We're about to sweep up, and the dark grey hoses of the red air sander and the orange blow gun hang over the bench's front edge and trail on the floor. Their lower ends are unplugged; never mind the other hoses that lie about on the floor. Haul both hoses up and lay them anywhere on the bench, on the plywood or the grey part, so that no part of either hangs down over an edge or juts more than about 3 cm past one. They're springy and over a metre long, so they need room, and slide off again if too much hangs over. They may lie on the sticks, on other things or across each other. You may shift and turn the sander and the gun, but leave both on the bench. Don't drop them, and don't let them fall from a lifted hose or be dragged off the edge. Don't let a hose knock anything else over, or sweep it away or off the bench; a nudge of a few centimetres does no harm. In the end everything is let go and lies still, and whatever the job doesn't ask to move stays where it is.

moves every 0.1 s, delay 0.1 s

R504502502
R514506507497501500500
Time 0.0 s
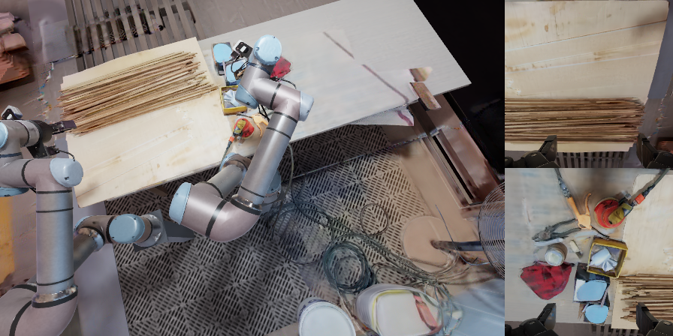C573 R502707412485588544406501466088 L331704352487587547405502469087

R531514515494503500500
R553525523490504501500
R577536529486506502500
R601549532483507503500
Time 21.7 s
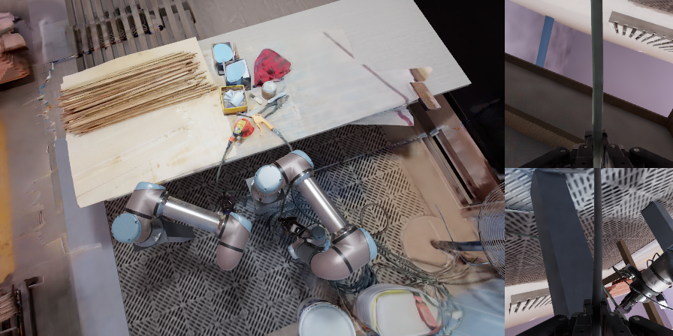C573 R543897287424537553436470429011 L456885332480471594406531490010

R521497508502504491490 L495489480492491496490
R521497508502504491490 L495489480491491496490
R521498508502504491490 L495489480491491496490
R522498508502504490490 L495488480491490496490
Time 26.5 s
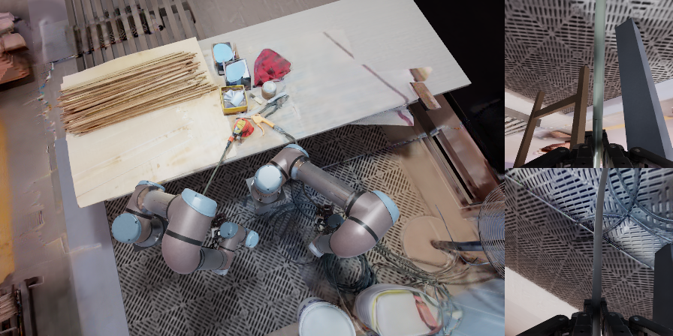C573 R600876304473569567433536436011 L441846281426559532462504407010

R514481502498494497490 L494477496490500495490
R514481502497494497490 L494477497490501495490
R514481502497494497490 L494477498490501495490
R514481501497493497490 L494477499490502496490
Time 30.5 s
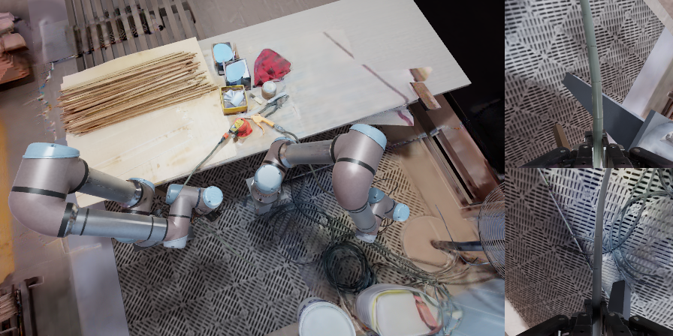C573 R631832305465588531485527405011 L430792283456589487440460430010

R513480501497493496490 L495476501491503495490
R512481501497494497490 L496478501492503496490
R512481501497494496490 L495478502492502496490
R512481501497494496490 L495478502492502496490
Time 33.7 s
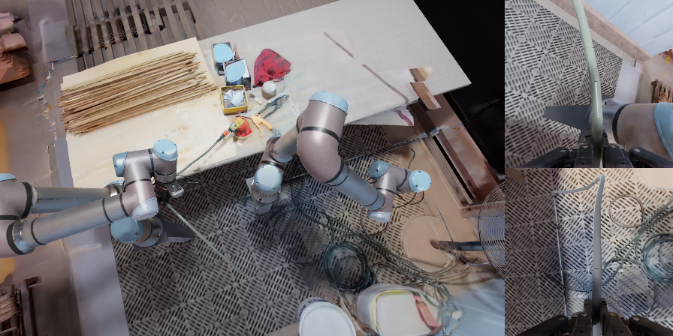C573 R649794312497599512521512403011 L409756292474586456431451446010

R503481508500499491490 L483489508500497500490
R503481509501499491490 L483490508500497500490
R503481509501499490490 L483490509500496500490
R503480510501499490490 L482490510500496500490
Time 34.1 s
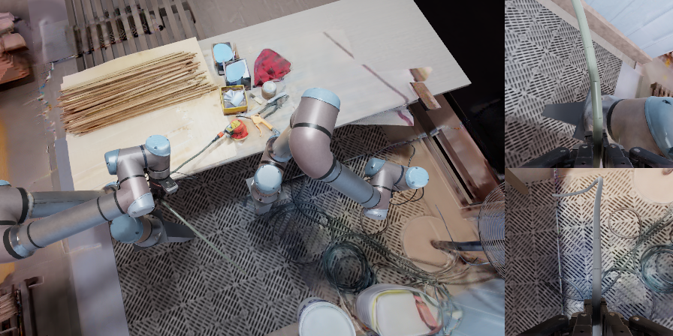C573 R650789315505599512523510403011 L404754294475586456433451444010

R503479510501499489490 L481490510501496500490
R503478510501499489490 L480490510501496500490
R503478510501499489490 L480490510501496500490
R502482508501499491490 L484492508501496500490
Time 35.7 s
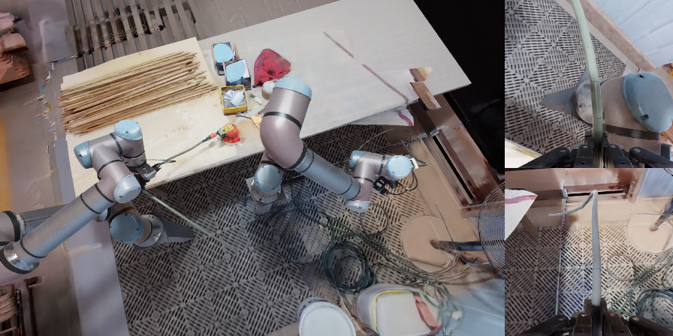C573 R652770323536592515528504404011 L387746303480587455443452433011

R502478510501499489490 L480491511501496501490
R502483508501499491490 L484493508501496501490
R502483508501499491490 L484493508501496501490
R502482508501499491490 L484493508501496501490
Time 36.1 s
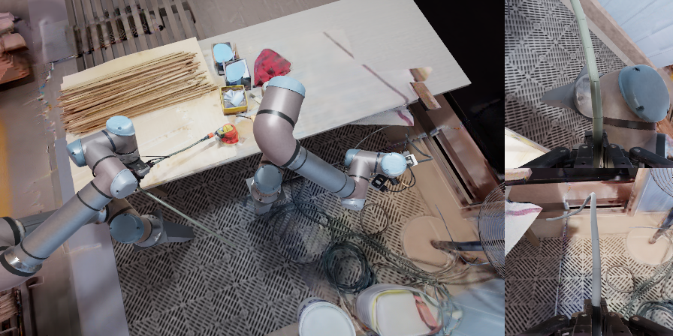C573 R653765325543589516529503404011 L383744306481587455445453431011

R502481509501499490490 L482492510501496501490
R502479509501500490490 L481492510501496501490
R502479510501500489490 L480491511501496501490
R502478510501500489490 L479491511501495501490
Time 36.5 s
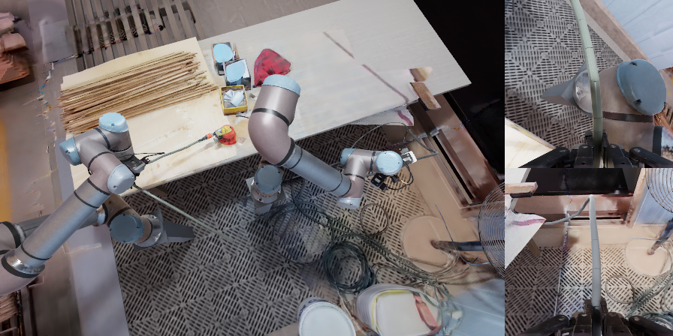C573 R653761327550585517530501405011 L378742308482588455448453429011

R502483508501499491490 L484493509501496501490
R502483509501499491490 L484493509501496501490
R502482509501499491490 L483493509501496501490
R502481510501499491490 L482493509501496501490
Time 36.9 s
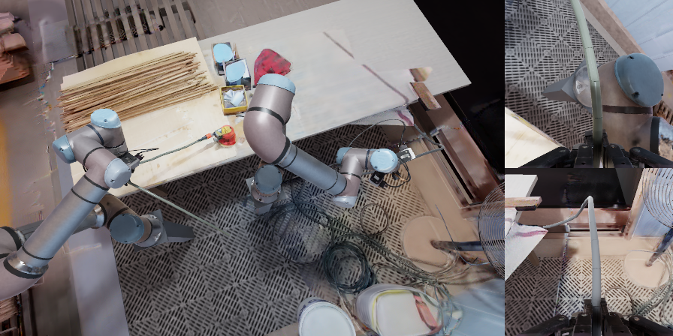C573 R654756330557580518531499405011 L374740310483588456451454426011

R502480511501499490490 L480492510501496501490
R502479512501499490490 L480492511501496501490
R502479512501499489490 L480491511501496501490
R501483510501499491490 L484493509501497501490
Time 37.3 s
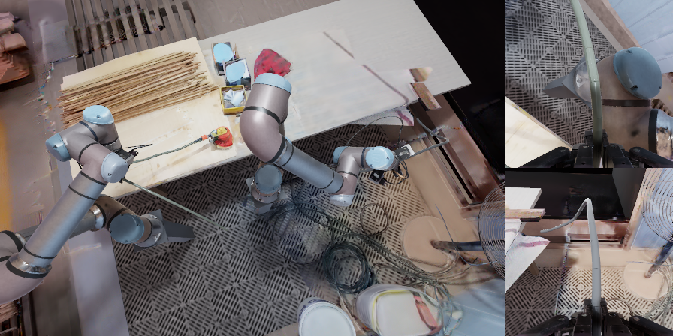C573 R655751332563575519531497405011 L370738313484588456454454424011

R501483510501499491490 L484493509501497501490
R501484511501499491490 L484493510501497501490
R501483513501499491490 L483493511501496501490
R501482514502499490490 L481493512501496501490
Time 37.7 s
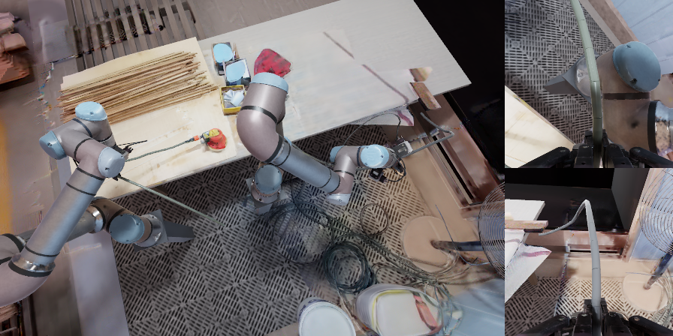C573 R655747334568570520532495405011 L366737315485589457456454422011

R501481515502499490490 L481492512501496501490
R501481515502499490490 L481492512501496501490
R501484513501499491490 L483493511501497501490
R501487514501499492490 L485494511502497501490
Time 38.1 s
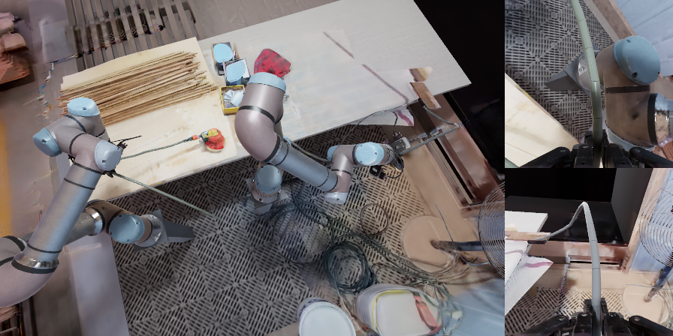C573 R655743338574564521532494406011 L361735318485589457459455421011

R500489514501500493490 L486495511
R500491514501500494490 L487495511
R500493513501500495490 L488496511502499501490
R500494512501500495490 L490496510
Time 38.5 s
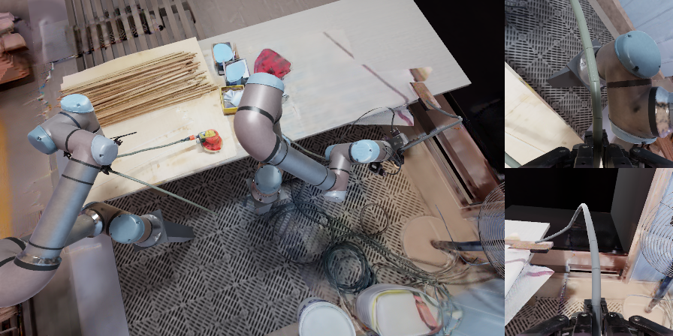C573 R655740341577560522532493406011 L358734320486590458461456419011

R500495511501499496490 L491497509
R500495510501499496490 L492497508501499501490
R500496509501499496490 L492497508
R499496509501499497490 L493497507501499500490
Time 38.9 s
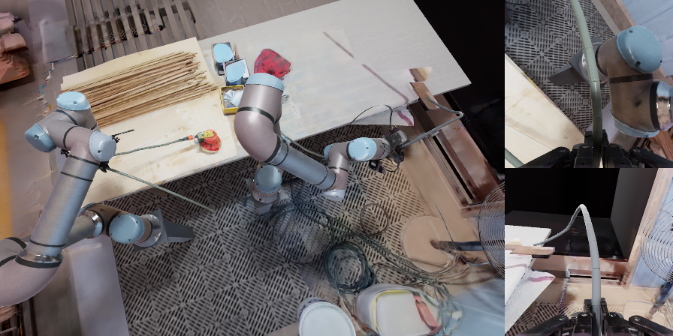C573 R656738344579557522532492406011 L356733322485590459462456418011

R499497508501500497490 L493497507
R499497508 L494498506501499500490
R500498507501500498490 L495498506
R500498506 L495498505
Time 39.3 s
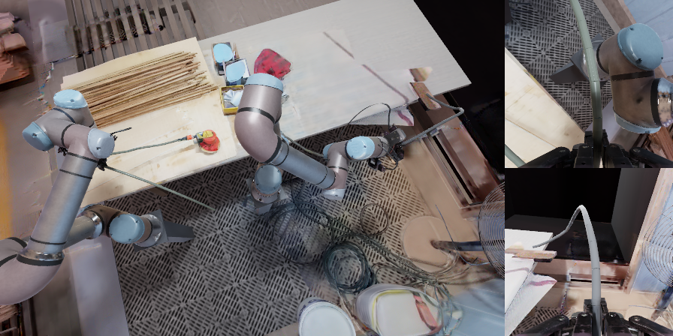C573 R655737346581555523533492406011 L354732324486590459463457418011

R500499505501500498490 L496498505
R500499504 L496499504501500501490
R500499504 L496499504
R500499504500500498490 L497499504
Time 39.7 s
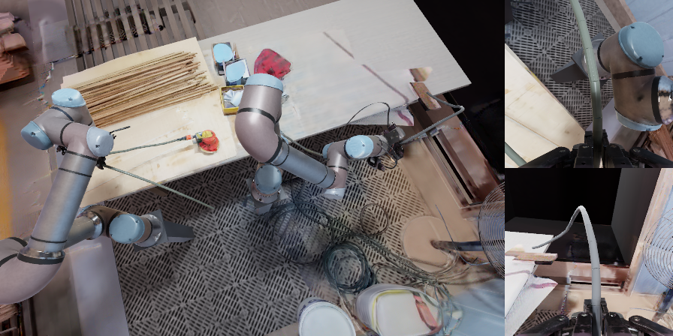C573 R655737347581553524532492406011 L353732325486590460463457418011

R500499504 L497499504
R500499504 L497499504
R500499503500500498490 L497499504501499500490
R500499503 L497499504
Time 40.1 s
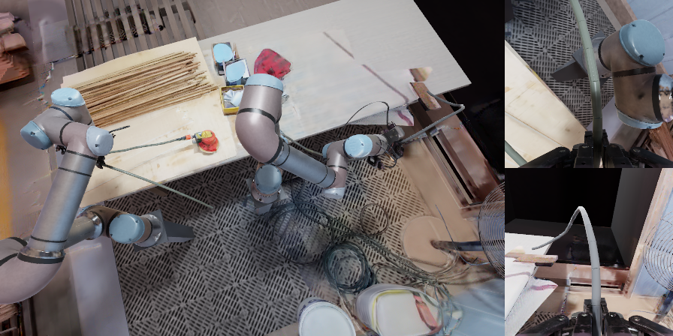C573 R655736348582552524532491406011 L353732325485590460463458417011

R500499503 L497499504
R500499504 L497499504
R499499504501500499490 L497498504
R499500503 L497499503
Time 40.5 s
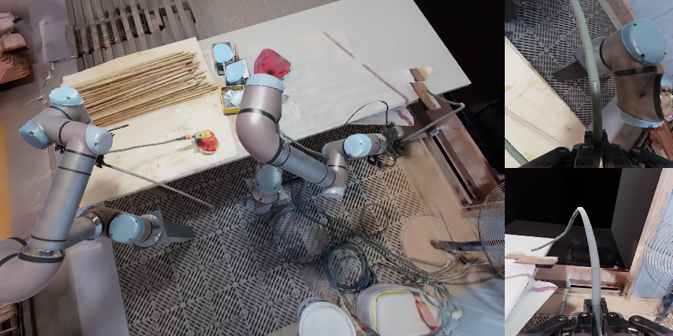C573 R655736349583551524532491406011 L352732326486591461464458417011

R500500502 L498499502
L499499502
L499500501
hold
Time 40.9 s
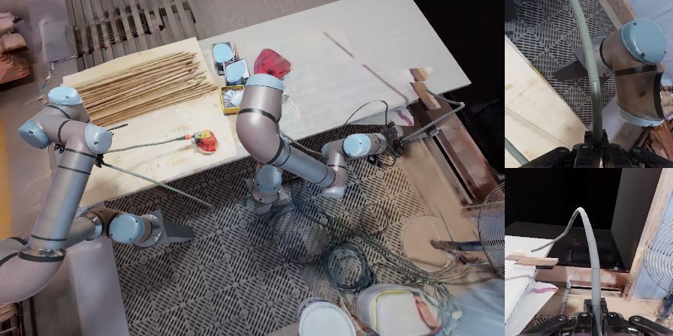C573 R655736349583550524532491406011 L352731327486591461464458417011

hold
hold
hold
hold
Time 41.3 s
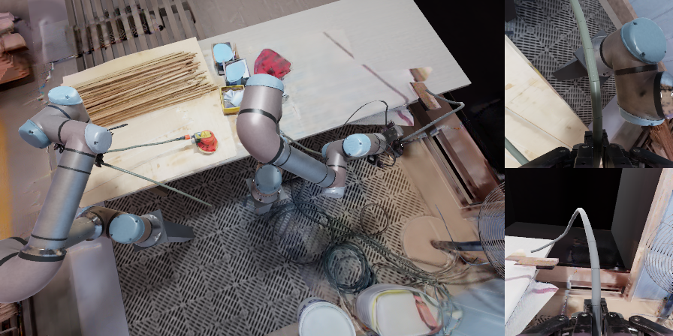C573 R655736349583550524532492406011 L352731327486591461464458417011

hold
hold
hold
hold
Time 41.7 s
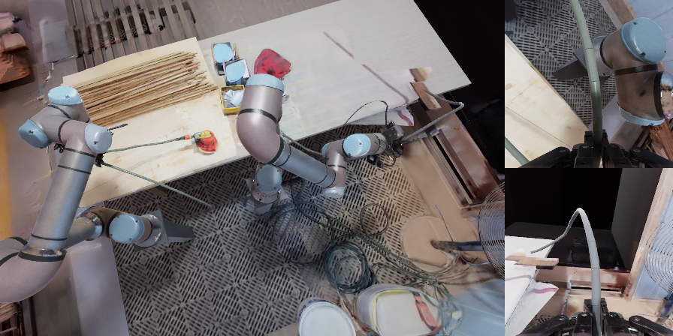C573 R655736349583550524532492406011 L352731327486591461464458417011

hold
hold
hold
hold
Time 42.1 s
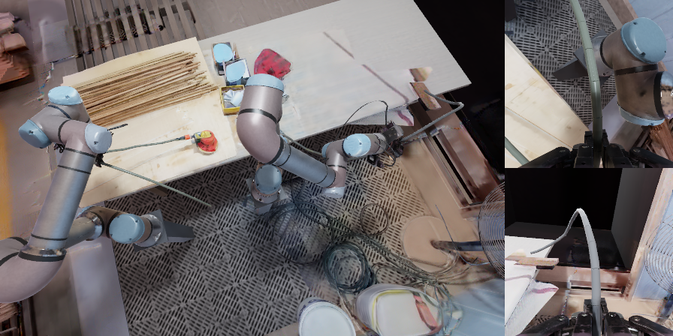C573 R655736349583550524532492406011 L352731327486591461464458417011

hold
hold
hold
hold
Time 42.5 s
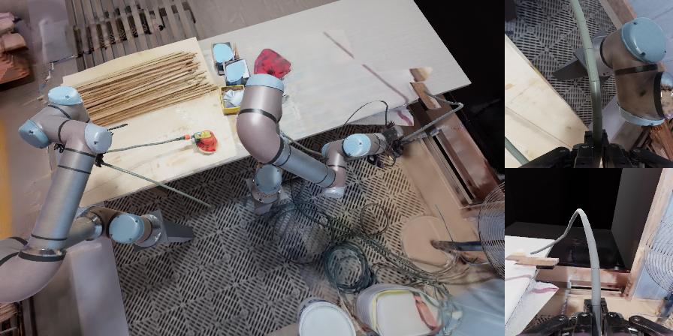C573 R655736349583551524532492406011 L352731327486591461464458417011

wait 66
R500501506500499499490 L498499506502501501490
R500502511501499498490 L496499512503501501490
R501503517501498497490 L493498517504502502490
R501504520501498496490 L492498521505502502490
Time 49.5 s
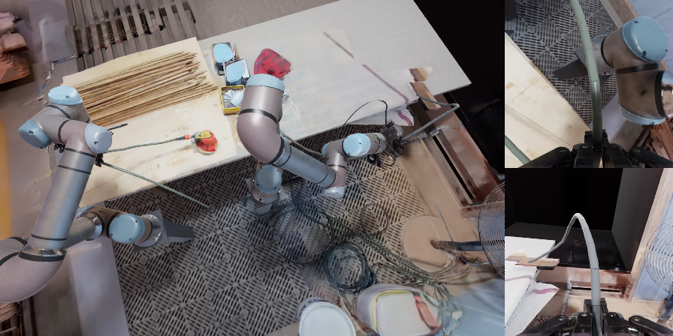C573 R656736351583550525533492406011 L351731328485591462464459416011

R501505522502498496490 L491497522505503502490
R501505522502498496490 L490497523505503502490
R501505523502498496490 L490497524505503502490
R501505523502498496490 L490497523505503502490
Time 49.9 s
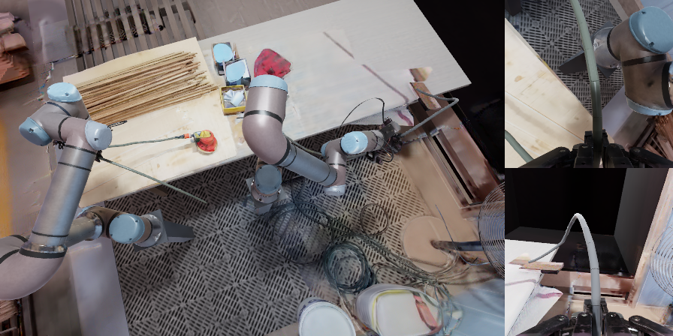C573 R656737356584546527534492406011 L349731333482592466462462416011

R501505523502498496490 L492499524506504502490
R501505523501498496490 L495500525506505503490
R501505523501498496490 L497501525506505503490
R500505523501498496490 L498502526506506503490
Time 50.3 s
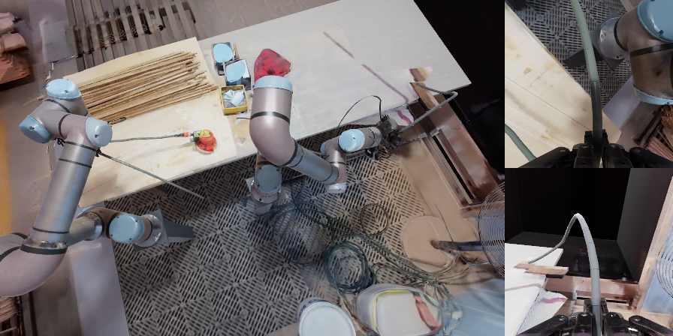C573 R656738361586543529536492407011 L347731339480594471460465415011

R500505523502498496490 L499502526506506503490
R501505523502498497490 L499502526506507503490
R501505523502498497490 L500502526506507502490
R501504518501499497490 L500502520505505502490
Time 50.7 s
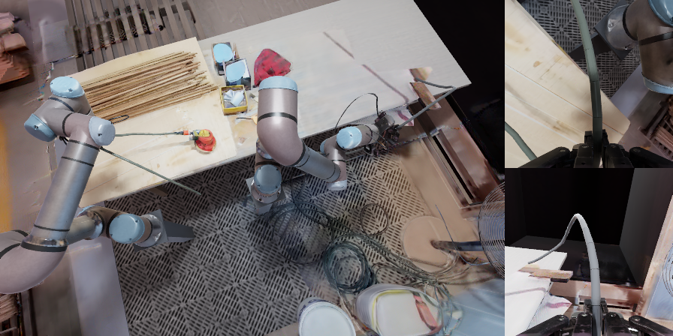C573 R657740367586540531537492407011 L347731345476594477456468416011

R501504518501499497490 L501503520505506502490
R501504519501499497490 L501503520505506502490
R501504520502498497490 L502504522505507502490
R501504522502498497490 L502504523506507503490
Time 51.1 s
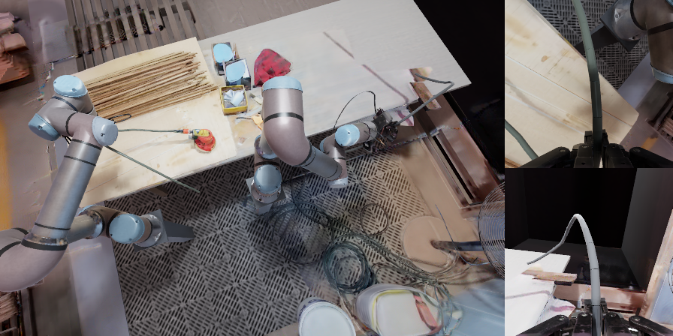C573 R657741371587538532538492408011 L347732350474595482453471417011

R502504522502498496490 L502504524506508503490
R502504523502498496490 L503504525506508503490
R501504520501498497490 L502504522505507502490
R501504521501498497490 L503504522505507502490
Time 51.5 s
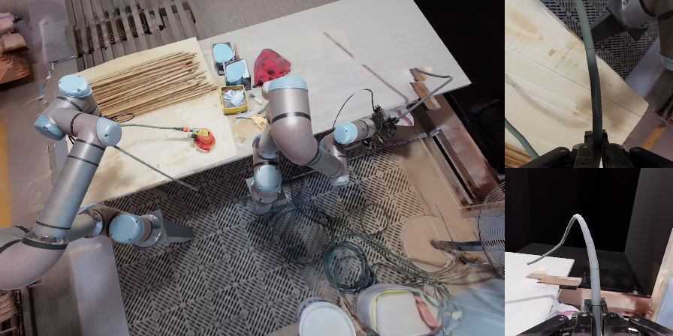C573 R657742377587535534539492408011 L348733356470595489448474418011

R501504521501498497490 L503504522506507502490
R502505522501498497490 L503505523506507503490
R502505522501499497490 L504505524506508503490
R502505522501499497490 L504505525506508503490
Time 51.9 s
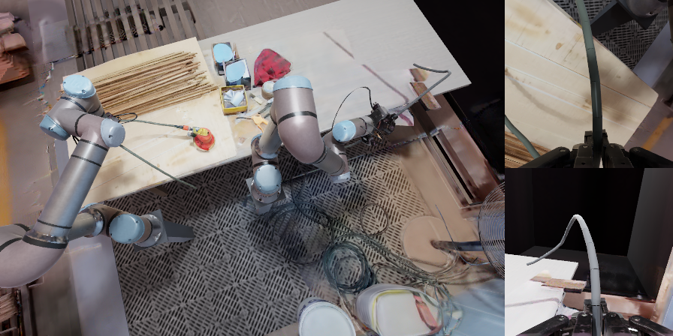C573 R658743382588532536540492409011 L349734361468595495444477420011

R502505523501498497490 L504505525506508503490
R501505520501498497490 L503504522505507502490
R502505520501498498490 L503504522505507502490
R502505520 L503504522505507502490
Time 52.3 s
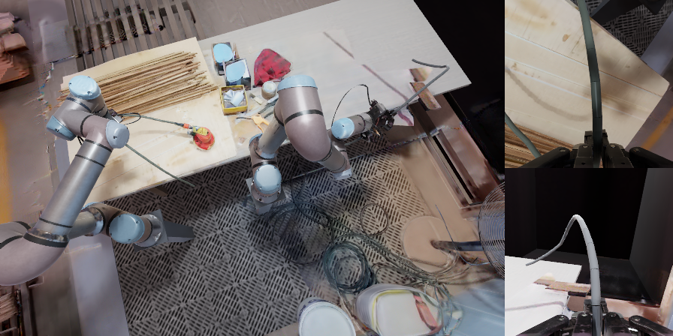C573 R658744387588530537541491409011 L350735367466594502439480423011

R502506521501499498490 L504504523506508503490
R502506521 L504505524506508503490
R502506522501498498490 L504505524506508503490
R502506522 L504505525506508503490
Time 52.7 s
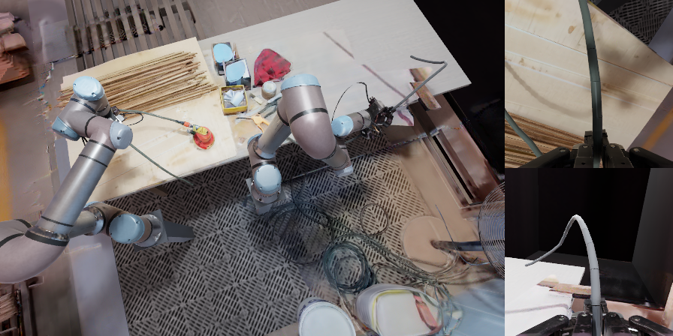C573 R659745392588529538542492410011 L351736372465593509435482426011

R502505519 L503504521505507502490
R502506519500498499490 L503504521505507502490
R502507519 L504504521505507502490
R502507520 L504504523506507503490
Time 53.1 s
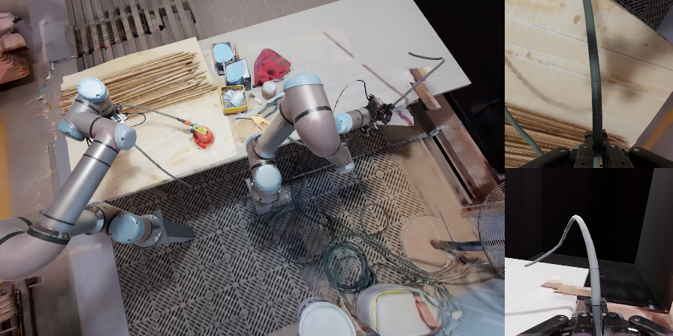C573 R659747396587528540543491410011 L351737378464592515431484430011

R503508521499498499490 L504505524506508503490
R503508522 L504505525506508503490
R503508522 L504505525506508503490
R503507519 L504504521505507502490
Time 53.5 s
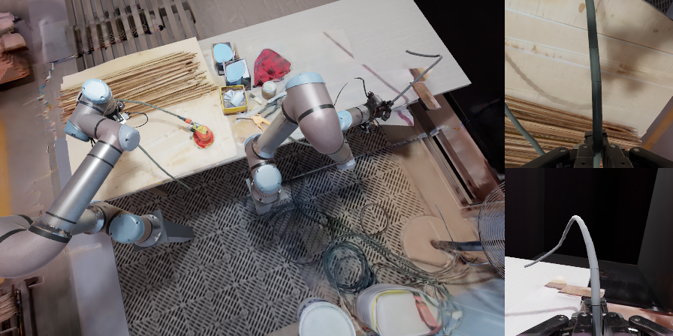C573 R660749401587528541545491411011 L352738383463590522427486433011

R503507519499498501490 L504504521505507502490
R503508519 L504504521505507502490
R503509520 L504504523506507503490
R503510520498498502490 L504504524506508503490
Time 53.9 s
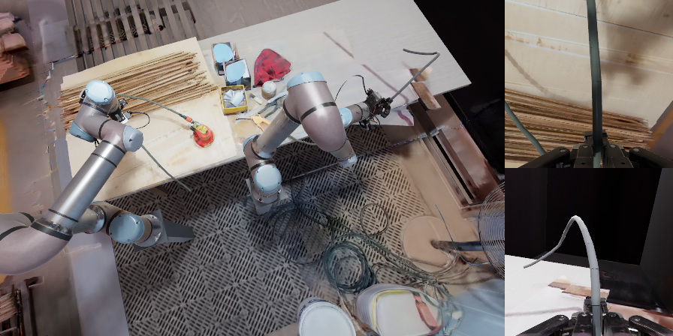C573 R661750406586528542546490412011 L353739389463588528423487437011

R503510521498498502490 L504505525506508503490
R504510521498498502490 L504505525506508503490
R503509518 L503504521505507502490
R503509518498498502490 L503504521505507502490
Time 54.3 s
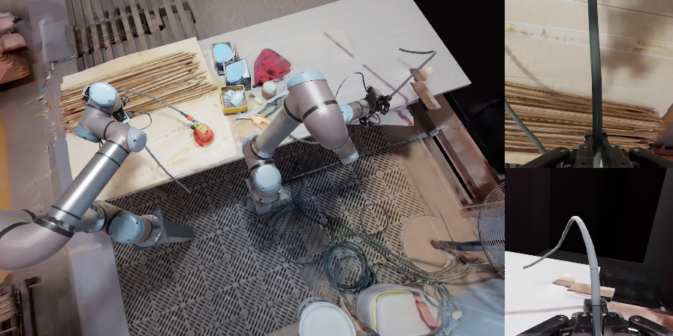C573 R661753411585530542547490412011 L354740394463586535420489442011

R504509518498499502490 L504504521506507503490
R504510519498498503490 L504504522506508503490
R504511520498499503490 L504504524506508503490
R504511520497498503490 L504504524506508503490
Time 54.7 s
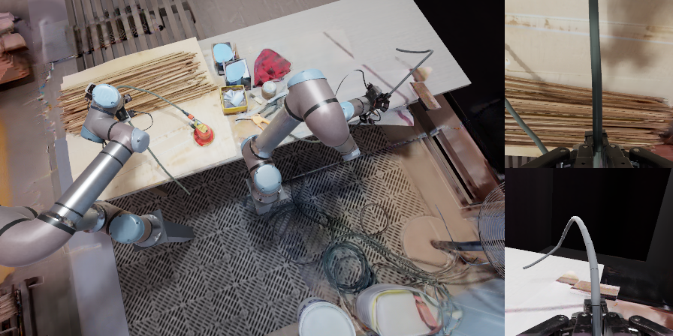C573 R662755415584533543549489413011 L355741400463583541416489446010

R504512520497498503490 L504504525506508503490
R504510518497499503490 L503504521505507502490
R504510518497499503490 L503504521505507502490
R504511518497499504490 L503504521505507502490
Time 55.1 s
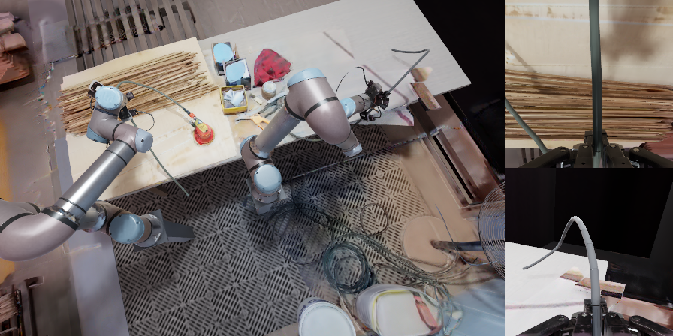C573 R663757420583536543550489414011 L357742405464581547413490451010

R504511518497499504490 L503504523506507503490
R504512519497498504490 L503504524506507503490
R504512519497498504490 L503505524506508503490
R505512520497498504490 L504505524506508503490
